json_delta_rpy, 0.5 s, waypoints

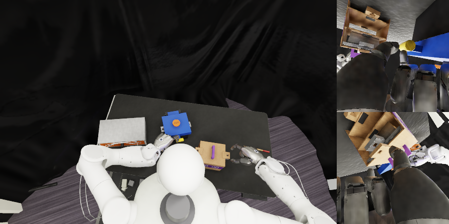R 322 -344 163, 8 59 -80, -99 14 0, 55, tips -47 -66 205, -45 -133 203, -23 -72 106, -6 -78 95, 15 -80 89. L 407 -16 118, 21 -60 -77, 90 -19 40, 9, tips -40 89 194, -39 108 195, -18 76 104, 0 81 93, 21 83 87. Camera 10 32 1243, 48 1 -88, 2 -100 0

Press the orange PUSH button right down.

{"right": {"position": {"x": 0.1, "y": -0.1, "z": -0.2}, "rotation": {"roll": 0.3, "pitch": 0.1, "yaw": -0.1}, "grip": 0.60, "thumb": {"thumb_x": 0.1, "thumb_y": -0.5, "thumb_z": 0.0}, "index": {"index_x": 0.3, "index_y": 0.7, "index_z": 0.0}}, "left": {"position": {"x": 41.5, "y": 0.3, "z": 57.5}, "rotation": {"roll": 2.9, "pitch": 4.2, "yaw": 1.1}, "grip": 0.00, "thumb": {"thumb_x": 3.2, "thumb_y": 6.2, "thumb_z": -3.7}, "index": {"index_x": 1.8, "index_y": -5.7, "index_z": -2.9}, "ring": {"ring_x": 0.0, "ring_y": 0.0, "ring_z": 0.1}, "little": {"little_x": 0.0, "little_y": -0.1, "little_z": 0.1}}}
